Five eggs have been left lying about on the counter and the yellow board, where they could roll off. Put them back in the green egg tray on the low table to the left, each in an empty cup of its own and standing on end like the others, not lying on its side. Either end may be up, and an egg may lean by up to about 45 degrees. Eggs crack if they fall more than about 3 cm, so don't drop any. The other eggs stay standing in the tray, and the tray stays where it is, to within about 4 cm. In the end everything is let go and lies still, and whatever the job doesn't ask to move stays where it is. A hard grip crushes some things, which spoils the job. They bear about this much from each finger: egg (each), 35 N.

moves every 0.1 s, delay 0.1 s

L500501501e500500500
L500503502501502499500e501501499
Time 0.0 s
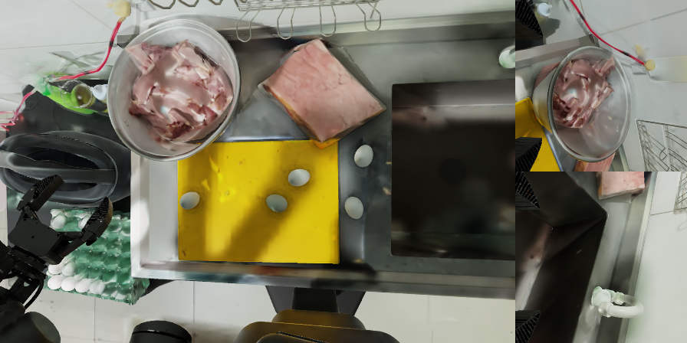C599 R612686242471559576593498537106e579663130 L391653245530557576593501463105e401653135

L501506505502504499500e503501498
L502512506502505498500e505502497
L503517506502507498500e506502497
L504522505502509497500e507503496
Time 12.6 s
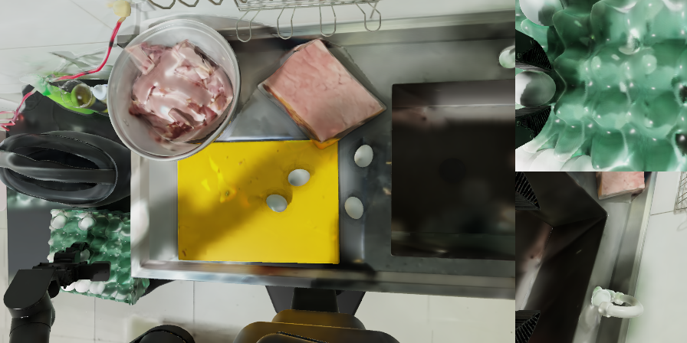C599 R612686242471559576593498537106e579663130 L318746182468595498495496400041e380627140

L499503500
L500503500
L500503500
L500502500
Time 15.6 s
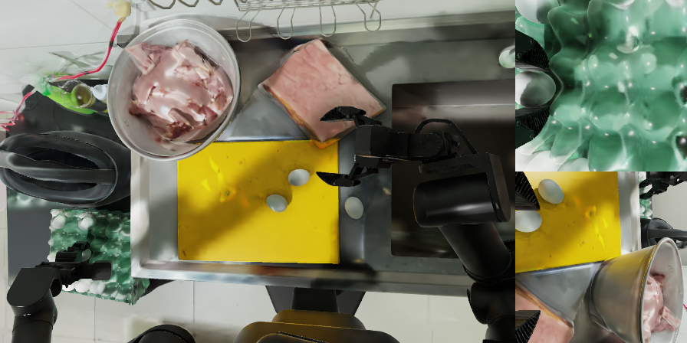C599 R495690259422562502502499600106e587673191 L317748182467595498495496400041e380628140

R482522474502485488500e505490526
R488522476502487488500e505490523
R494522479501489488500e504490520
R498521482501490490500e504491517
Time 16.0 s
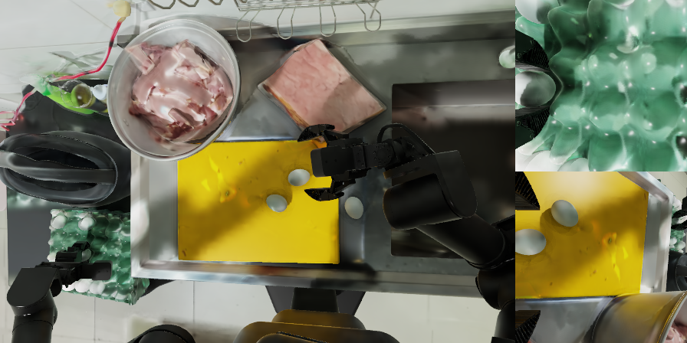C599 R490699249434575490483498599106e589669200 L317748182467595498495496400041e380628140

R501519485501492491500e504492513
R504515489501494493500e504493511
R503510492500496495500e503495508
R503507497500498496500e501497505
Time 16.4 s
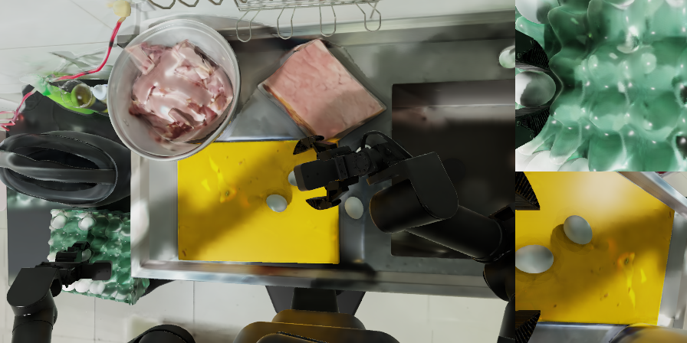C599 R491705244443581485474500597106e590667204 L317748182467595498495496400041e380628140

R501503498e501499502
hold
hold
hold
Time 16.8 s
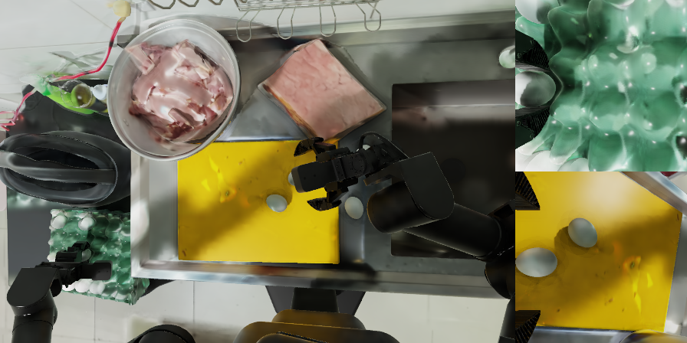C599 R491706243445582484473500596106e590666205 L317748182467595498495496400041e380628140

hold
R497511501e499503496
R492533501e495508490
R491540497e494509487
R496524494e497505492
R499506497
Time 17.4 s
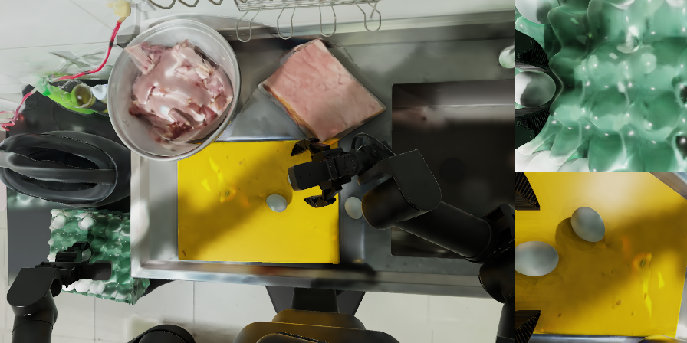C599 R489716244445582485473500596106e588668203 L317748182467595498495496400041e380628140

hold
hold
hold
R499500499500500501494 L500500500500500499521
R499500499500500501494 L500500500500500499521
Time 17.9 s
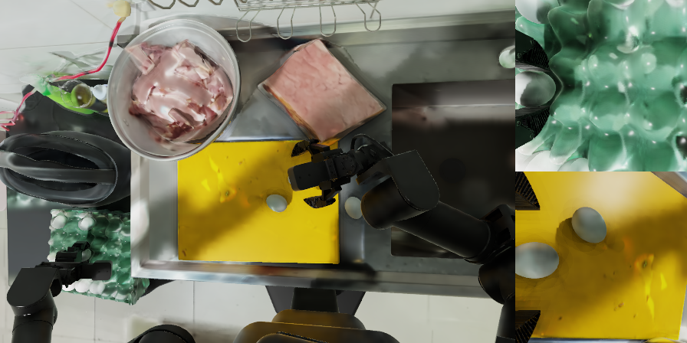C599 R488717243445582485473500596105e588669202 L318748182468595498495496400044e380628140

R500500500500500500488 L500500501500500500517
R500500501500500500488 L500500501500500500507
R501500501500500500488
R500500500500500500488
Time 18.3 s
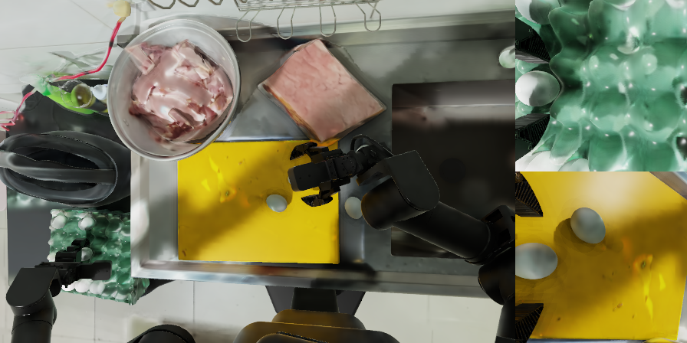C599 R488717243444582484473500596091e588669202 L317748182468595498495496400061e380628141

R500500500500500500488
R500500500500500500488
R500500500500500500488
R500500500500500500488
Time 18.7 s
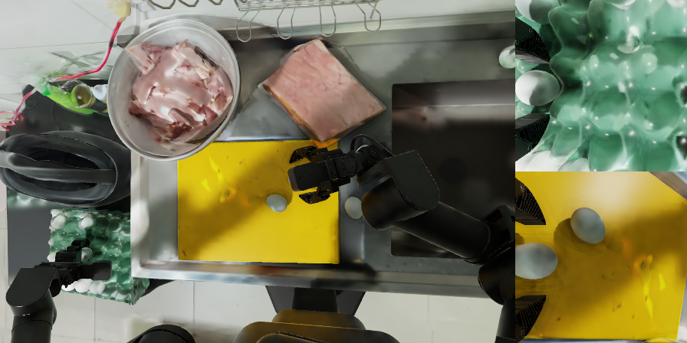C599 R488717243444582484473500596079e588669202 L317748182468595498495496400061e380628141

R500500500500500500488
R500500500500500500488
R500500500500500500488
R500500500500500500488
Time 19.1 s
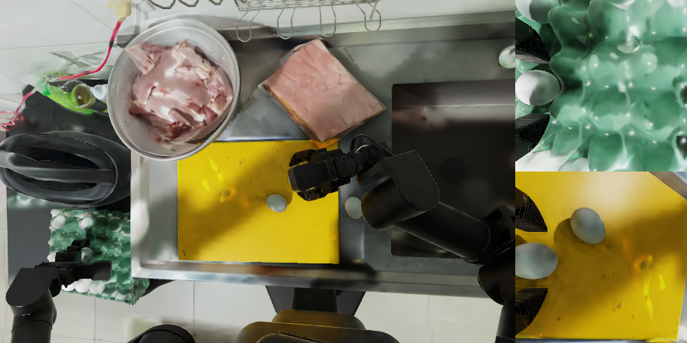C599 R488717243444582484473500596064e588669202 L317748182468595498495496400061e380628141

R500500500500500500488
R500500500500500500488
R500500500500500500488
R500500500500500500488
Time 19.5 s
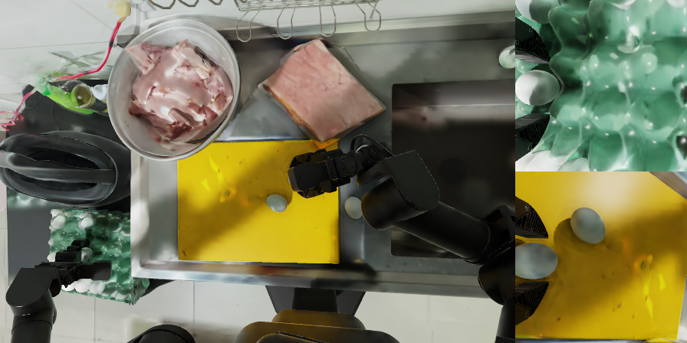C599 R488717243444582484473500596047e588669202 L317748182468595498495496400061e380628141

R500500500500500500488
R500500500500500500488
R500500500500500500488
R500500500500500500494
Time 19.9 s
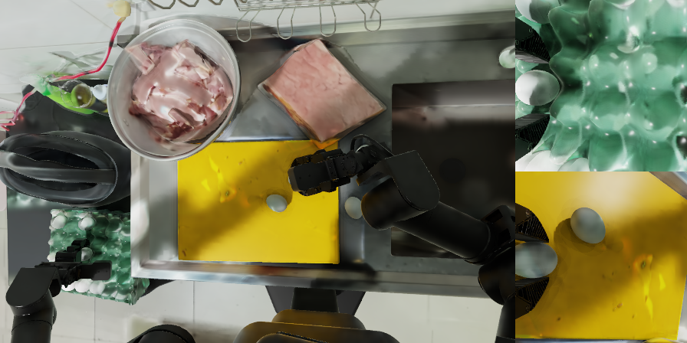C599 R488717243444582484473500596041e588669202 L317748182468595498495496400061e380627141

R500500500500500500494
R500494500500500500494 L500488500
R500488500500500500504 L500476500
R494478499501500501500 L503460502502503499500
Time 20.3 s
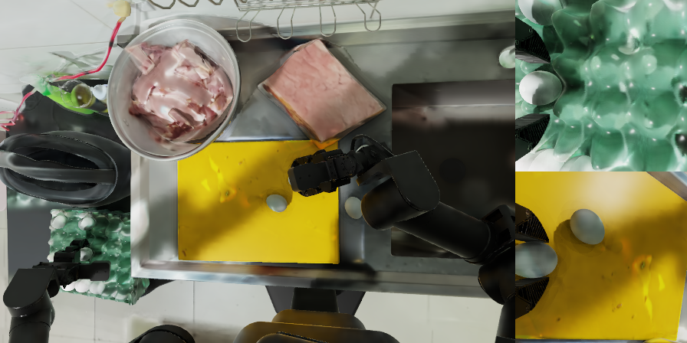C599 R488715243445582484473501596040e588669202 L318745183468595498495496400061e380625139

R489472498502501502500 L507450503503506499500
R482473495502501504500 L510454504506510499500
R480478493502500506500 L515464507509514497500
R479481492502500507500 L518471505509516497500
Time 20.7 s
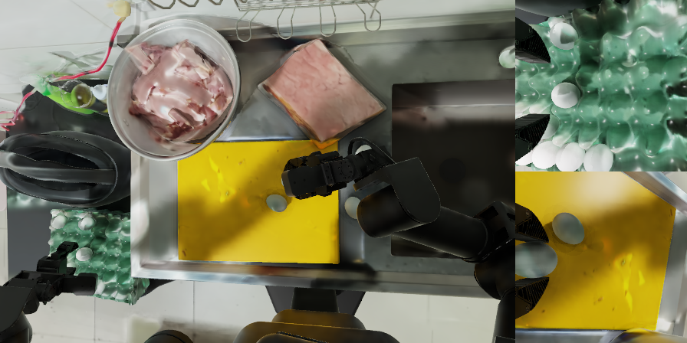C599 R483705242441579487475497597040e585669204 L323726185473596511480505402061e384615130

R480482492502501506500 L518473506509516498500
R478481492502502506500 L521475506508515497500
R476481491502502507500 L521475507508515497500
R476482489501501508500 L521476508509516497500
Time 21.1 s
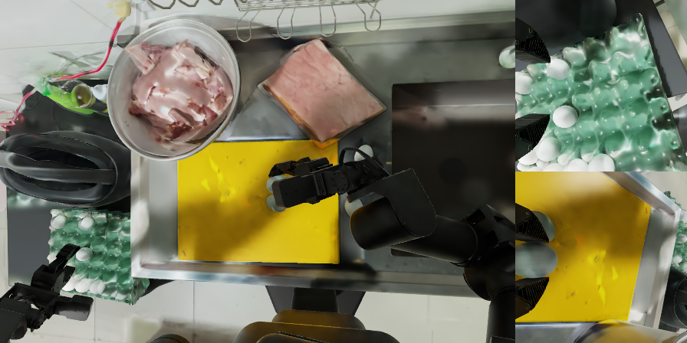C599 R474697239433574492478491597040e581671203 L332716189482594529458519411061e388608124

R476483489501501507500 L522477508509516497500
R475482490502501507500 L523478508509516497500
R474481489502501508500 L524479508509516497500
R474482489502501508500 L524480508508515497500
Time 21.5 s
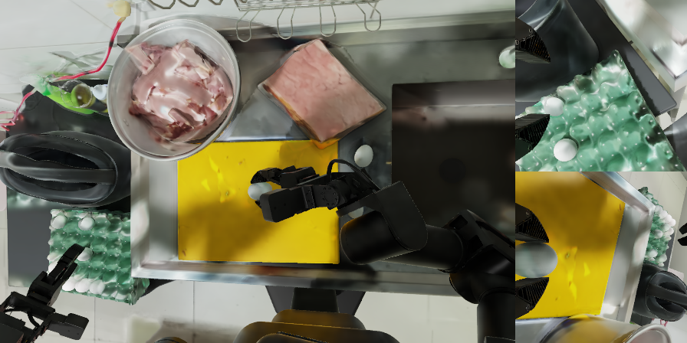C599 R465690236426567495481486597040e575674200 L342707193496589545440534428061e392603121

R474482489502501507500 L524480509508515497500
R473482488502501507500 L525480509509516497500
R472481488502501508500 L525480508509516497500
R472482487501501508500 L525481509509516497500
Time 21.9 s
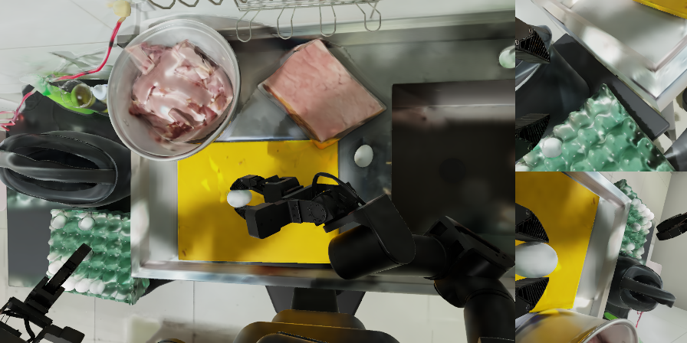C599 R455683233420560499484481597040e570676198 L352700197510583554429544446061e393600119

R472482488501501508500e486503496 L525481510509516497500
R477484489501501507500e490501499 L521484508507513497500
R482487492502501505500 L516487506506510498500
R490493495 L508493503503505500500
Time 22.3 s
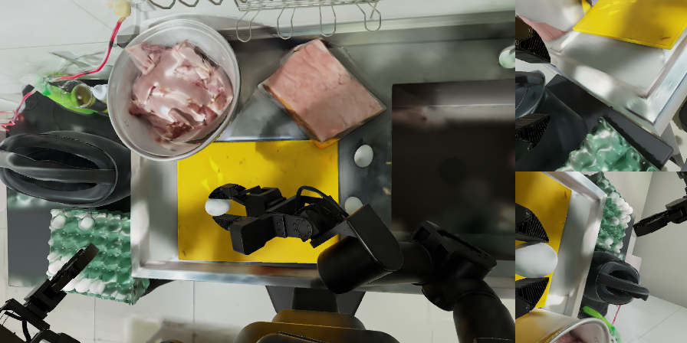C599 R445677230414552502489478597040e565678196 L362693201527576560422553467061e394599118

R496498496 L502498500
hold
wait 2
L511496510501505498500e494499505
L542487533501518491500e478499521
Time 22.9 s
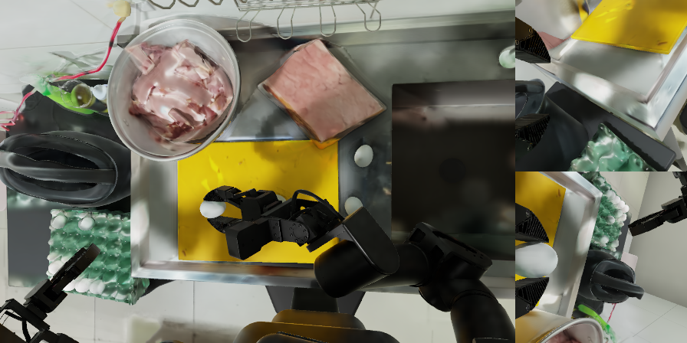C599 R444676229414550502489477597040e563678196 L365692202530574560421555472061e391598122

L581477552500532483500e462500541
L606467552499541479500e456502556
L610464534497542478500e460503561
L593467515496536482500e470505555
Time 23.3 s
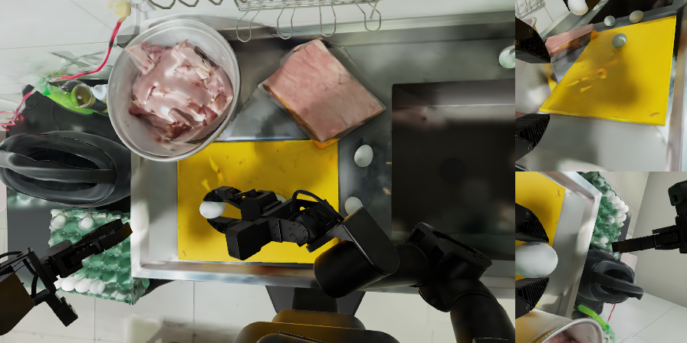C599 R444676229414550502489477597040e563678195 L404679221575559530436576510061e380599137

L559478502497524489500e483504536
L523490499499510495500e494501515
L504499499
hold
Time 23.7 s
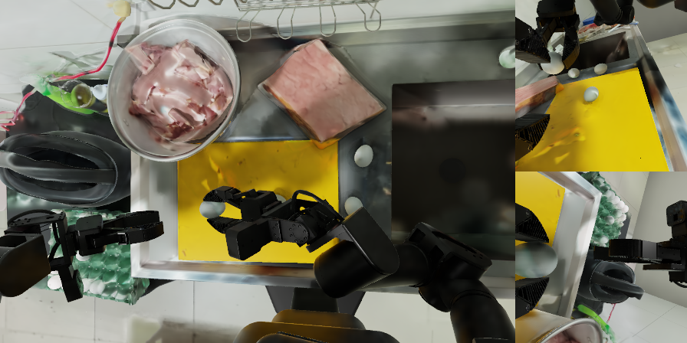C599 R444676229414550502489477597040e563678196 L419674221585551512447582520061e373600148

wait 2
R498500499e500500501
R493501498501499501500e501499504
R486502496502499503500e502497508
R481504495503499504500e503496511
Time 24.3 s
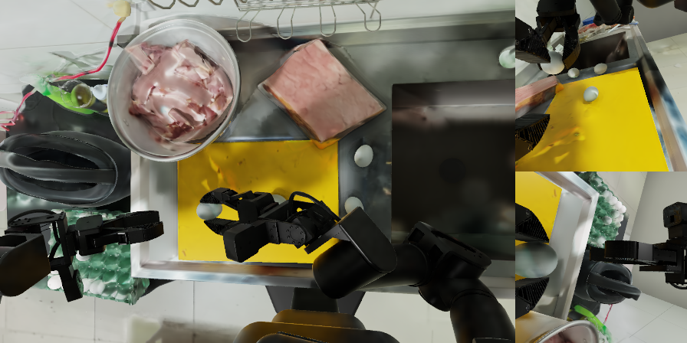C599 R441675227412548502489476596040e563678196 L419674221585551512447582520061e373600149

R480507492502500503500e504495513
R480508492501501504500e503494515
R481508492501501504500e505494515
R485510495500502503500e504493515
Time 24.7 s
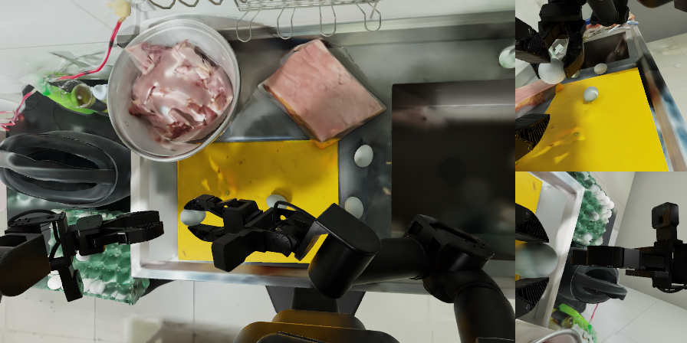C599 R431677224409540504493473596041e564676202 L419674221585551512447583520061e373600149

R487510497499503503500e504493514
R492511500498504502500e504494512
R496510501498503501500e504495509
R499507502e503497506
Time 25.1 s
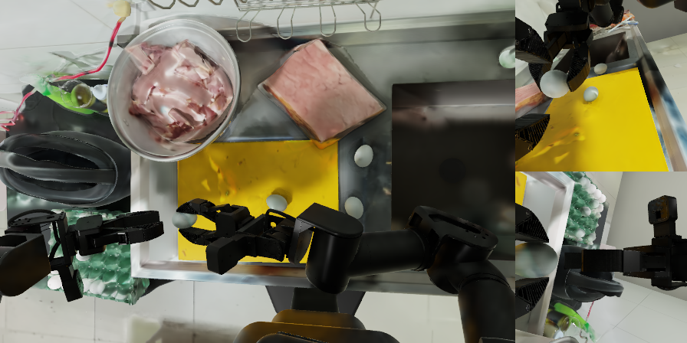C599 R426679222407536507498476597041e565674206 L419674221585551512447583520061e373600149

R501505502e502498503
R501503502
R501502502
R501502502
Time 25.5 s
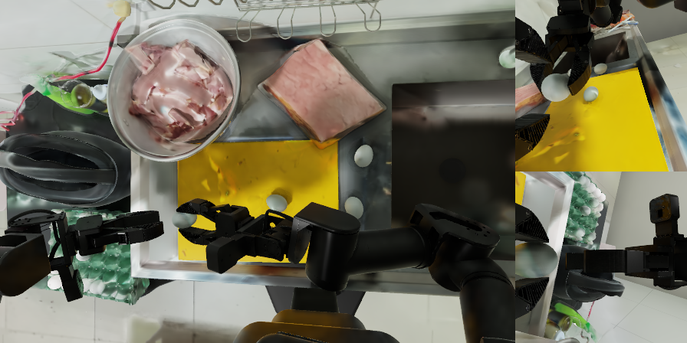C599 R426680222407536508499476597041e566673207 L419674221585551512447583520061e373600149

R501502502
R501502501
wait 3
L508505502e499501502
L525516505e497505507
L539522504e496508510
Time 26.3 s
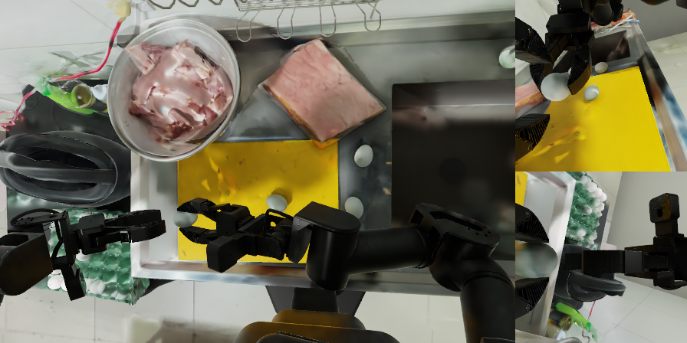C599 R426681223407537508499476597041e566673207 L422677223584552513446582520061e373600150

L535517502e497507508
L517507500e499504504
L504501500
hold
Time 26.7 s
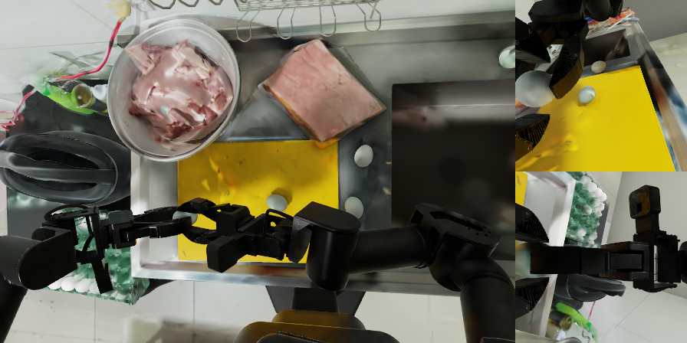C599 R426681223407537508499476597041e566673207 L431682223585551512447583520061e372602152

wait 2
L500500500500500500494
L500500500500500500494
L500500500500500500488
L500500500500500500488
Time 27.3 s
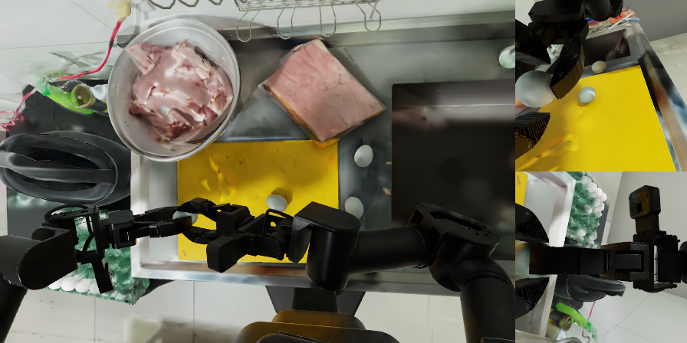C599 R426681223407537508499476597041e566673207 L431681223585551512447583520054e372602152

L500500500500500500488
L500500500500500500488
L500500500500500500488
L500500500500500500488
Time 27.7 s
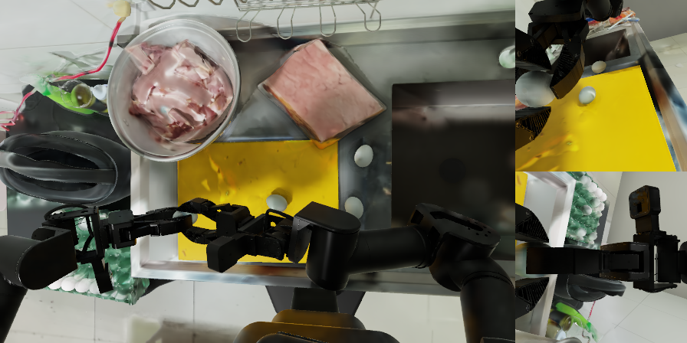C599 R426681222407537508499476597041e566673207 L431682223585551512447582520041e372602152

L500500500500500500488
L500500500500500500494
L500500500500500500494
L500500500500500500494
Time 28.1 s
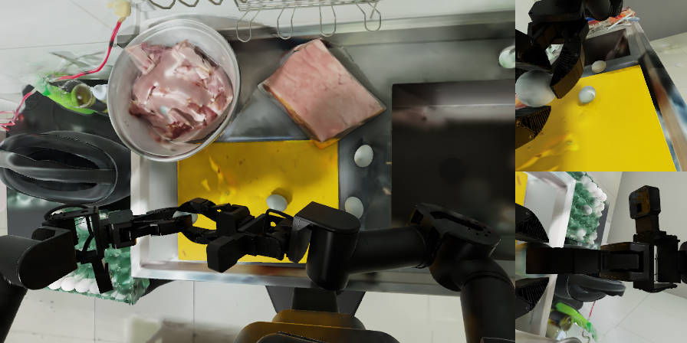C599 R426681222407537508499476597041e566673207 L431682223585551512447582520041e372602152

L500500500500500500504
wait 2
R500500500500501500522
R500499500500501500522
R500500499500500500517
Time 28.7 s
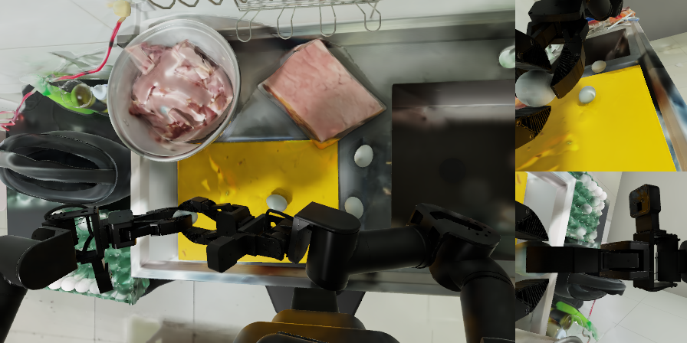C599 R426681223407537509500476597055e566673207 L431682223585551512447582520041e372602152

R500500499500500500506
hold
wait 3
R508494499
R516488498
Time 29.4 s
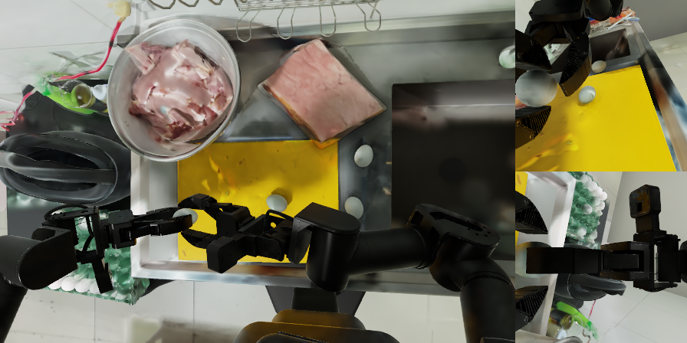C599 R427680222407537508499476597060e567673207 L431682223585551512447582520041e372602152

R521476499498502500500
R523467499497503499500
R511464504496504500500
R498466509495505500500
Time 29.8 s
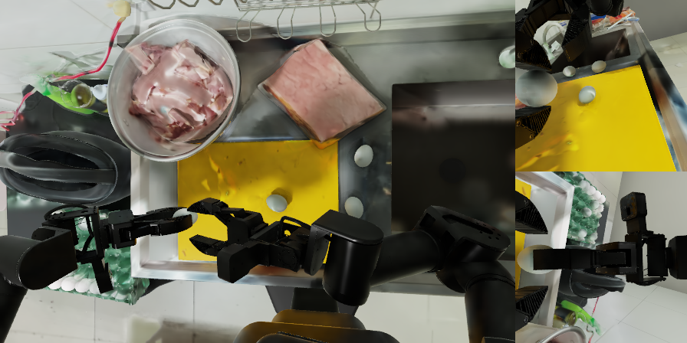C599 R435670222409539510502480598060e567673206 L431682223585551512447582520041e372602152

R495479507497503500500
R497489504
hold
hold
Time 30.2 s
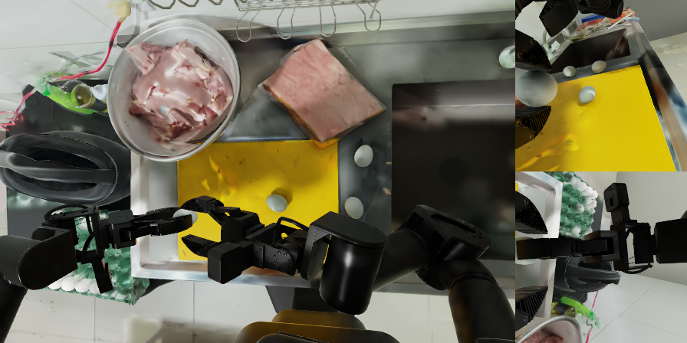C599 R434665223409540511505483598060e561674207 L431682223585551512447582520041e372602152

hold
L497492495
L493485490
L484478481
L478473474
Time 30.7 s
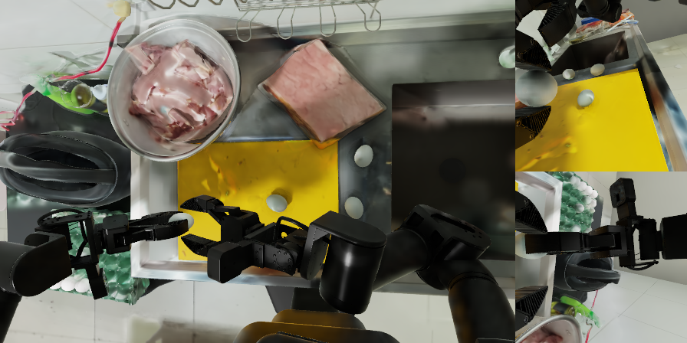C599 R434665223409540511505483598060e561674207 L429677220585551512448583520041e374601148

L475473471
L475474470
L479480474
L483484479
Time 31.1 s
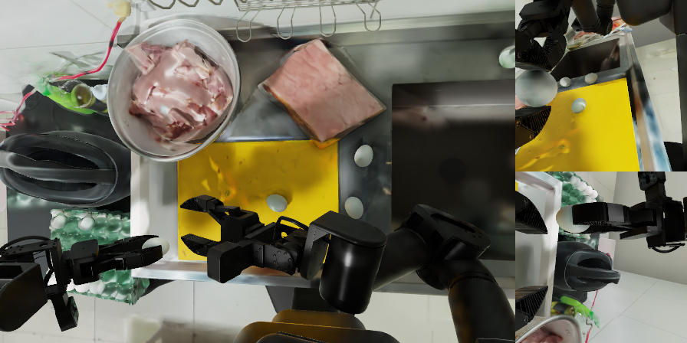C599 R434665223409540511505483598060e561674207 L418666207585551512448583521041e381595136

L492491489
L497498498
hold
hold
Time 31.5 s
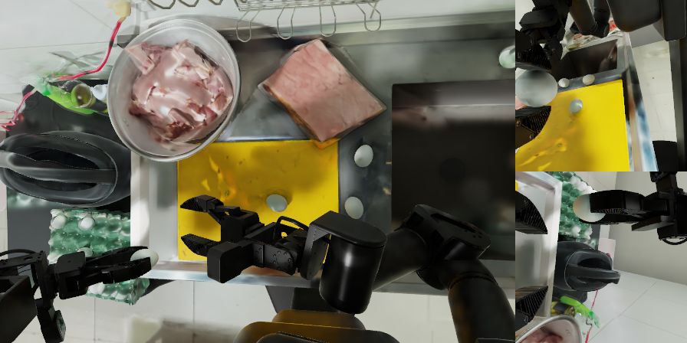C599 R434665223409540511505483598060e561674207 L416663204585551512447582520041e383592133

L495505502499499502500e499498503
L481520507498498507500e494494511
L461540512496497514500e488491523
L442559512494496520500e483490535
L426574509492495525500e481493543
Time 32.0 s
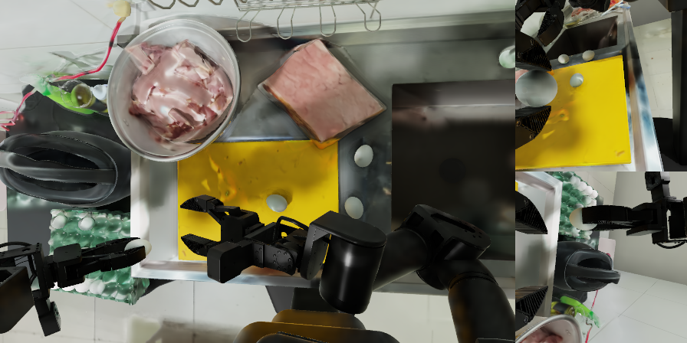C599 R434665223409540511505483598060e561674207 L401679209573567513431571515041e378590142

L414583501490495529500e480499549
L407587492489497531500e482507551
L405585481489499531500e485515549
L409577472490500530500e488522543
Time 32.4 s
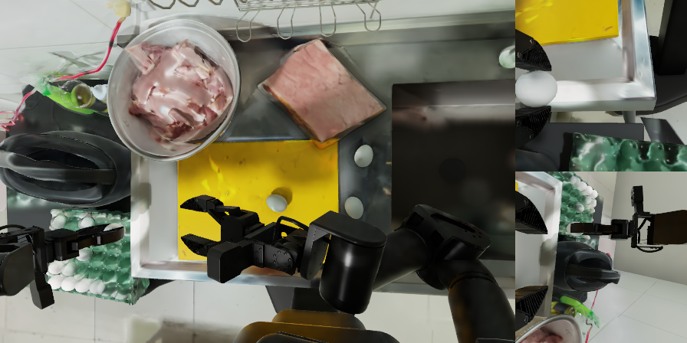C599 R434665223409540511505483598060e561674207 L368710209540591507408540505041e372591158

L416565466490501527500e492525535
L430551466491503523500e495526528
L448536471493503518500e497521519
L469520480496502510500e499513510
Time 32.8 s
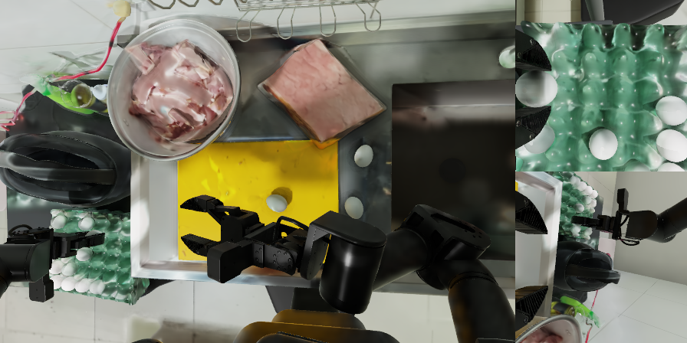C599 R434665223409540511505483598060e561674207 L334736197501600495400501505041e369601172

L487507491498501504500e500505503
L496501497
hold
hold
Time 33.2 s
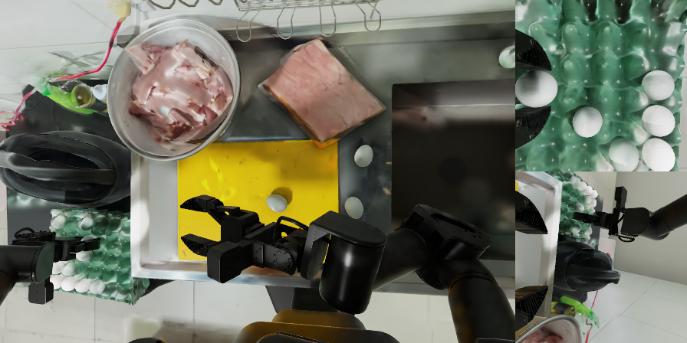C599 R434665223409540511505483598060e561674207 L331738195497600493400498506041e368604174

hold
L500511500e500509504
L502531500500499501500e500525512
L503536500e501529513
L502519497e501516507
